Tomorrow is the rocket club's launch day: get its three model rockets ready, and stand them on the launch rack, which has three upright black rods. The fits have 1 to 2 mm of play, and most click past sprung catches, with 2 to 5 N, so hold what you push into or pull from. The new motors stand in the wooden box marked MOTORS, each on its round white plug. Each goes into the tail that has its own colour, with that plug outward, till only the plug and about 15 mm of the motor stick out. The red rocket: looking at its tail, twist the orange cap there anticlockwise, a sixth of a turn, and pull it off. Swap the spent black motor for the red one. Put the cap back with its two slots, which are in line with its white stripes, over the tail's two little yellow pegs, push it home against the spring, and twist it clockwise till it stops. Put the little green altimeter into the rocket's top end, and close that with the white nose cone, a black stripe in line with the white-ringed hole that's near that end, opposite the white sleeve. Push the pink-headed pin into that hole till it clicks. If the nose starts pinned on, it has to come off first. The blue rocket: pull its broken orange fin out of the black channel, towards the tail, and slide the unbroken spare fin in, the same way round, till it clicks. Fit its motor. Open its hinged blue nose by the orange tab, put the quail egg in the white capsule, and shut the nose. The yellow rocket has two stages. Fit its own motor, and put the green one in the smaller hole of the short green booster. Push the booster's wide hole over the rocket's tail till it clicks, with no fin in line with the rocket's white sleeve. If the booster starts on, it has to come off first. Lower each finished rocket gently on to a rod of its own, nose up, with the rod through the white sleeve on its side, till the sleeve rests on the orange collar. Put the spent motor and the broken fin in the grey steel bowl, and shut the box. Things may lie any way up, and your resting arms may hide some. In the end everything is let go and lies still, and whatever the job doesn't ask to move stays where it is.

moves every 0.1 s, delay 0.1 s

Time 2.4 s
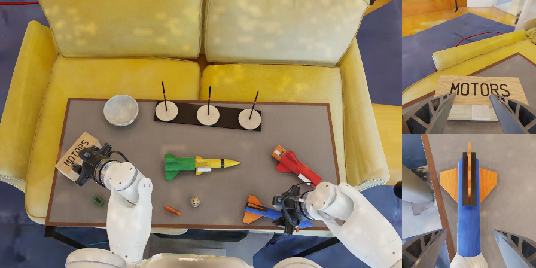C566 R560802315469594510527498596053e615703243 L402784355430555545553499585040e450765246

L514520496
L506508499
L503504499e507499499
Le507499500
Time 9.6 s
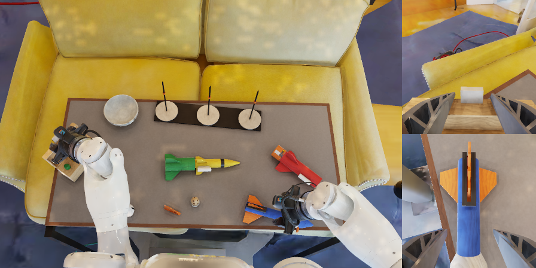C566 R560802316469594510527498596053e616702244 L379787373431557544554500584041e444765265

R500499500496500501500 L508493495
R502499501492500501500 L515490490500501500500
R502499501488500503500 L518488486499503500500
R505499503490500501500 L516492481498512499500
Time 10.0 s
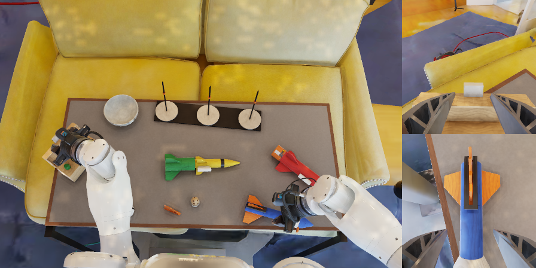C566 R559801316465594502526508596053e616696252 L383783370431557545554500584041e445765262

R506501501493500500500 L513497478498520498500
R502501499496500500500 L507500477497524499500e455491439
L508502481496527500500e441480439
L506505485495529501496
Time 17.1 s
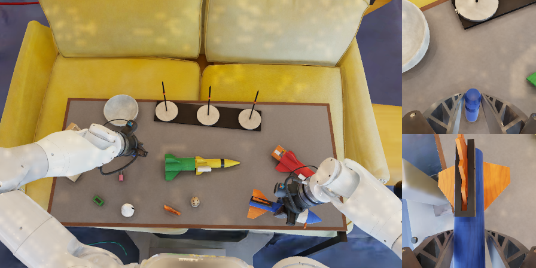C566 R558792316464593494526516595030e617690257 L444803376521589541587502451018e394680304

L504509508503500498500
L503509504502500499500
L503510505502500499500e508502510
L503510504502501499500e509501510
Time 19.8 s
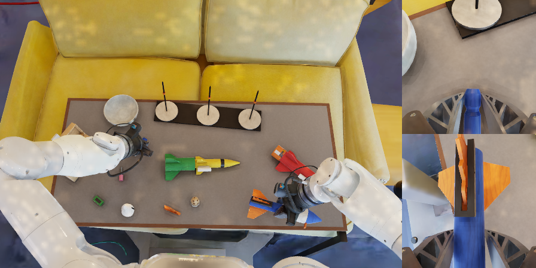C566 R558792316464593494526516595030e617690257 L448811382527583550587501452017e400684311

L500500500500500500518
L500499501500500500511
hold
L500499502
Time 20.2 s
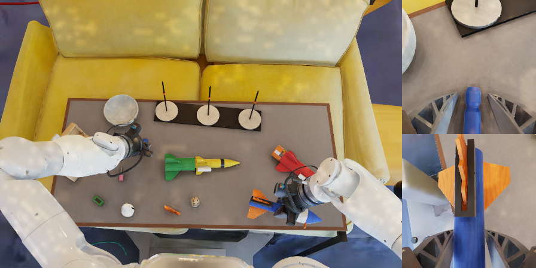C566 R558792316464593494526516595030e617690257 L448812382526583549587501451034e400684311

L500499502
hold
L499496497
L497493494
L490489488504500499500
L484486484507500498500
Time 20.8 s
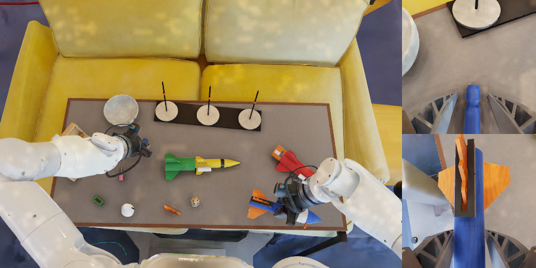C566 R558792316464593494526516595030e617690257 L447810381527583549587501452034e399683310

L481487471513500495500e474497468
L483486465519500492500e470505460
L490502464515500491500
L498511475512500490500
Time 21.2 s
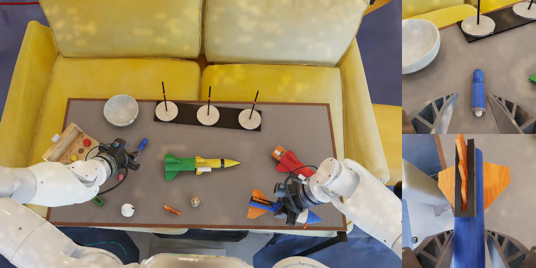C566 R558792316464593494526516595030e617690257 L440803371535566567587503451034e388684297

L500514490507500494500
L497515499503500498500
L501506504
L500503501e505500508
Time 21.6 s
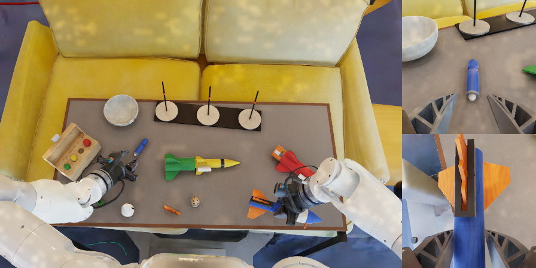C566 R558792316464593494526516595030e617690257 L439808368540557572587501451034e386692296

Le504498507
hold
hold
hold
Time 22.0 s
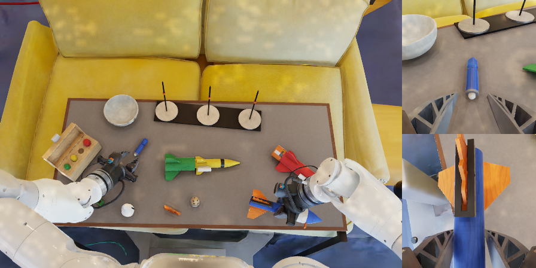C566 R558792316464593494526516595030e617690257 L439808368540557572587501451034e388692298

hold
L501503502
L502506504499501500500
L503508505
L503508506e511502516
L503507504e512501517
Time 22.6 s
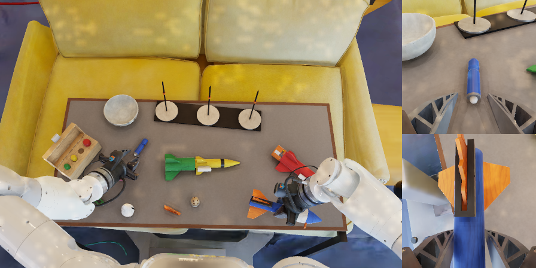C566 R558792316464593494526516595030e617690257 L440810370540557572587501451034e389693300

L503507502
L501506501
L502505502
L503505504
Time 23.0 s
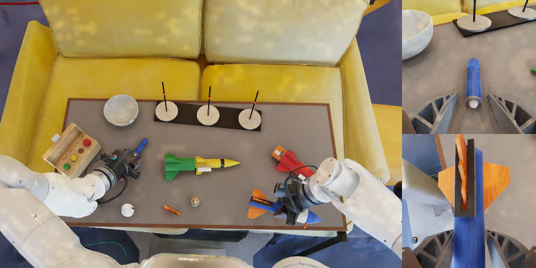C566 R558792316464593494526516595030e617690257 L441812371540557571587501450034e393694305

L503505503e508501510
L502503501500500500465e507499508
L500502498499501501465
L499501499499500500479
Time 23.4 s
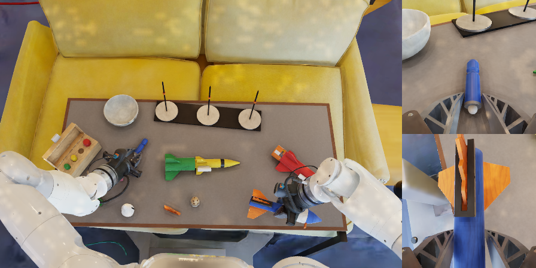C566 R558792316464593494526516595030e617690257 L442813373541557571587501450019e395694307

L500501499499500500483
L500501498500500500483
L500501498500500500483
L500501499
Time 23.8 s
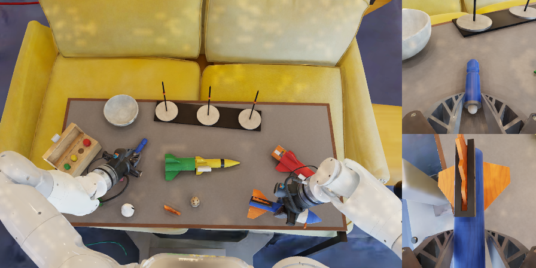C566 R558792316464593494526516595030e617690257 L442813373540557571587501450017e395694307

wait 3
R497497504502499501490 L500496499
R494494509503498501490 L500490499
R486488520509496503490 L502480501499500499490
R481484528514494504490 L505472503498500498490
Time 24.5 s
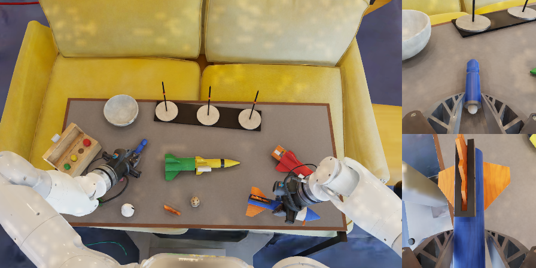C566 R556790318463593497524512596030e617690257 L442811372541558570587500450017e394691305

R476479533520491506490 L516464499495501495490
R474476537524488508490 L525460494492502493490
R474477535525488509490 L533454490491504492490
R477478534525489508490 L537451487491505492490
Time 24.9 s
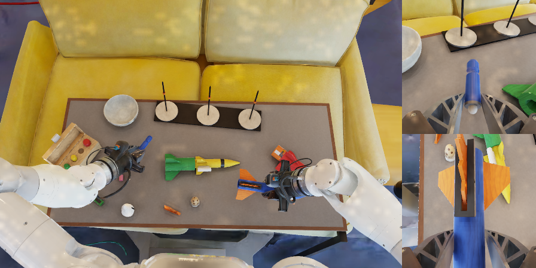C566 R547782332454587518509484598030e617693254 L449798369546562563585489448017e390680299

R477479532525489508490 L539449485492506492490
R478480532525488508490 L538450483493507492490
R478481531524488508490 L536451481493509493490e495479473
R480482531524489508490 L535451480493510494490e495482474
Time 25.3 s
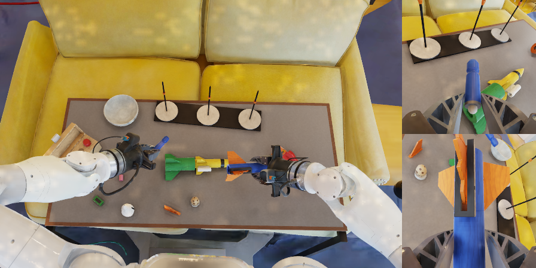C566 R537772347440569540496448585030e616695253 L465778361558565549578473443017e389667290

R479483531523489508490 L536450480494510495490
R478483532523489507490 L535451478495511495490
R479483532520491505490 L534454477495512496490
R480484530515492505490 L533457478494513498490
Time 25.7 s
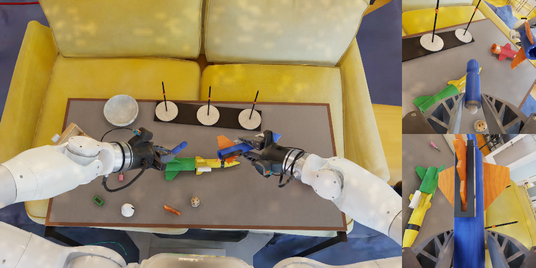C566 R528763361426546550491421560030e614683268 L479760350569565531566460436017e389659283

R485488522510495503490 L531470487496512499490
R492494515506498501490 L527482498498510500490e510495516
R497498506 L519495505498505501490e507501517
R499499503 L514498509
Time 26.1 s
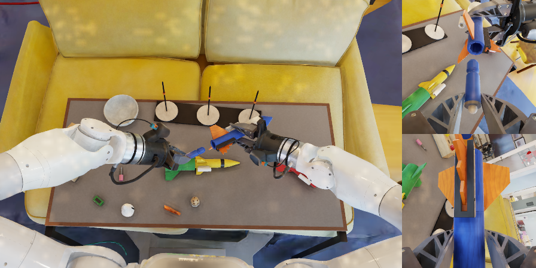C566 R523759369422537550490413549030e611681279 L490750344574566516555455430017e393655285

L506500506
L502499503
L500499503
L500499502
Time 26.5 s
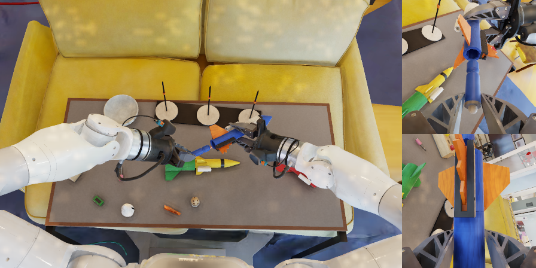C566 R523759369421537550490413548030e610681279 L493750346573566515555455430017e395655288

L500499502
L500499502
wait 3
L502500502
L503500504501500499490
L504502504
L505503503500501499490
L506502503
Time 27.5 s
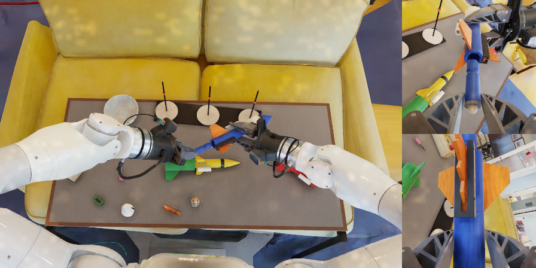C566 R523759369421536550490413548030e610681279 L494750348574565516554455429017e395655289

L505501503
L505501503
L505502503
L506503503
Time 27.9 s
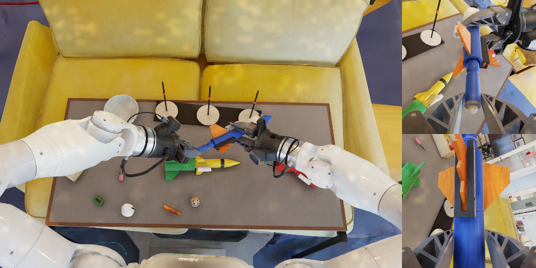C566 R523759369421536550490413548030e610681279 L496750349574565515554455429017e397655292

L507502504
L507502504
L507502504
L507503504
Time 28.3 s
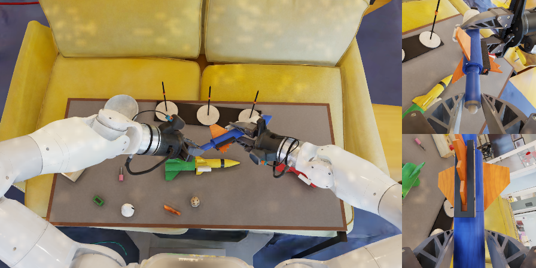C566 R523759369421536550490413548030e610681279 L499751350574565515554455429017e399655295

L508503505
L508502505
L508502505
L508502505
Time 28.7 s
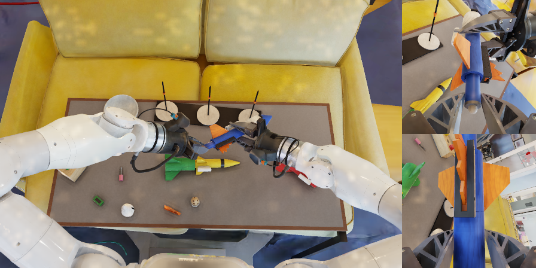C566 R523759370422536550490413548030e610681279 L502752352574565515554455429017e402655298

L508502505
L509502505
L509502505
L508502505
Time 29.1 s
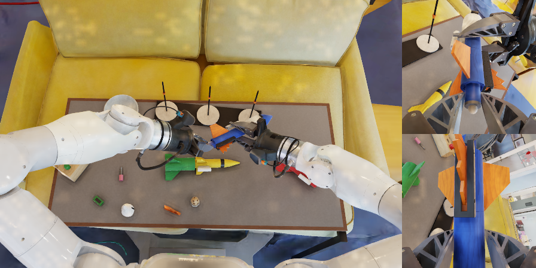C566 R523759370422536550490413548030e610681279 L505752354574565515554455429017e405655301

L508502505e502505507
L506501503
R497498497 L505500502
R496497496 L506500503
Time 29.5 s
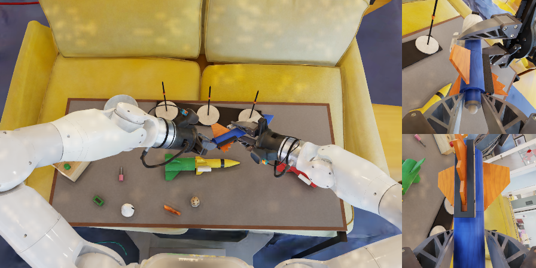C566 R524760370423537551490413548030e610681279 L508753356574565515554455429017e406656303

R495497496 L507500503
R493496496 L506499504
R492495495500497502490 L506499504
R491495494500497502490 L507499504
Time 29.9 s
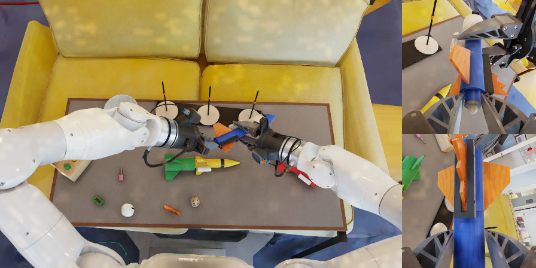C566 R525760371423538552490413548030e611681279 L509754357574566515554455429017e407657304

R490494493500497502490 L506498503
R489494492500497502490 L500500500500500500490
R488494492499497502490 L500500500
R488493492499497502490
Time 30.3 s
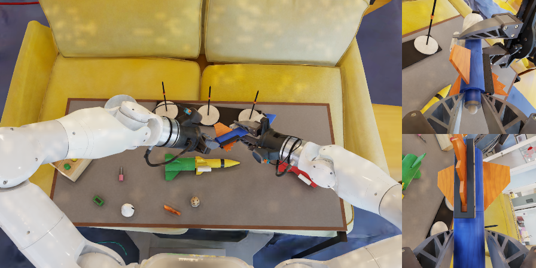C566 R526761371424538552490413549030e611681279 L509755357574566514554455429017e408657305

R489493493500497502490
R489493493501497502490
R489493493501497503490
R489493493500497503490
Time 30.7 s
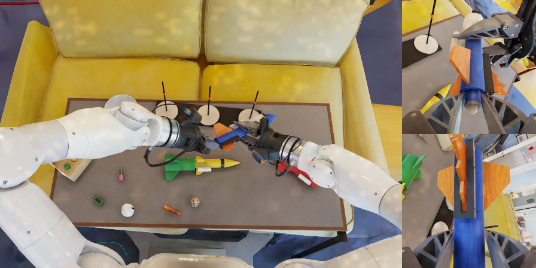C566 R526761371424538552489413548030e610681279 L509755357574566514554455429017e408657305

R489493493499497502490
R489493493500497502490 L501499501
R489493493500497502490 L501499502
R489493493500497503490 L501499502
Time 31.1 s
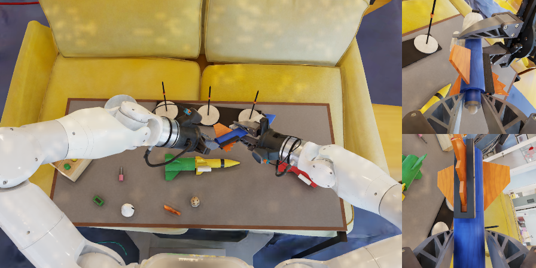C566 R526761371424539552489413549030e610681279 L509755357574566514554455429017e408657305

R489493493500497503490 L501499502
R495496497500499501490 L501499502501500500516
R500500500500500500490 L501499502501500500516
L497496500500500499512
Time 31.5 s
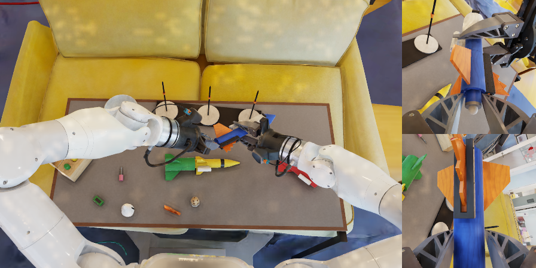C566 R526761371424538552490413549030e611681279 L509755357573566515555455429024e408657305

L494493497
R504498497 L485490494
R508496495501501500490 L480488491
R518491490504504501490 L482491493498496494500
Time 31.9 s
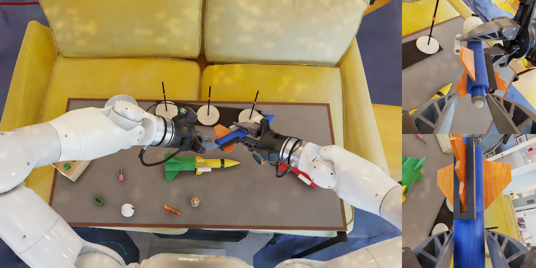C566 R526760370423538552490413549030e612683276 L505751356574566515554455429031e404657301

R525487484506506501490 L486496495496492487500
R526486483509509503490 L487505497494488482500
R522483485512511504490 L488510498492486479500
R513489489514514505490 L488515498491486477494
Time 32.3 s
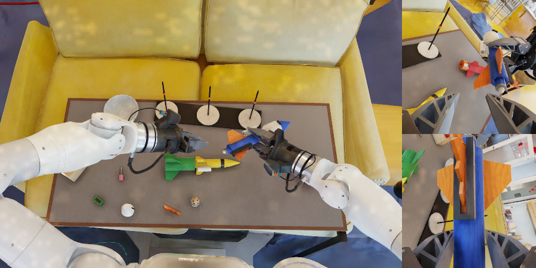C566 R535756364427532561494409541030e616691258 L500749356582554520553444436031e395662296

R504490495517516505490 L489516501492486477494
R493498497515513505490 L489519503492486478492
R486505500512511504490 L490519504492486477494e492541504
R477509507512511503490 L489520504492486478494e498540509
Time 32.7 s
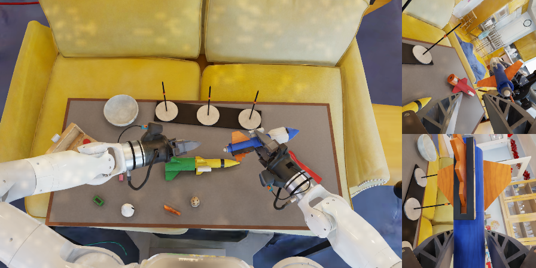C566 R538753362443511582506402517030e613711241 L496755357591524535538418457023e388680295

R469511513513512505490 L489521505492486478500
R460516520511511505490 L491520504493489482500
R455519524510510504490 L491519503495491486500
R459517522507506502490 L493512502497494490500e521506527
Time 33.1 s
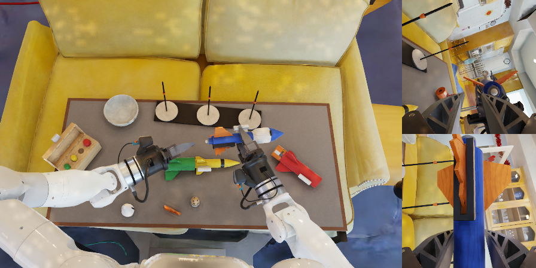C566 R525759369458493590511401498030e599738240 L492762360587502550519406472019e389694300

R466516519504504501490 L496512498497497495500
R480510514503503501490 L497507498
R486507508 L499504498
R494503505 L500502499e505498505
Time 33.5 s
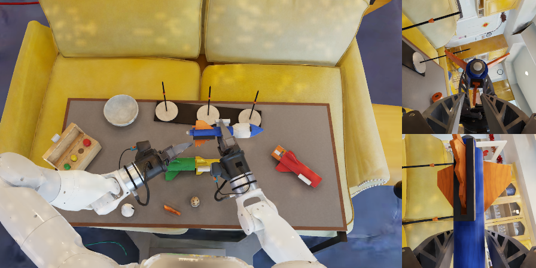C566 R513764376463487592513401491030e585753246 L490764360584498554513404475019e395696307

R497500502 Le505498505
hold
hold
hold
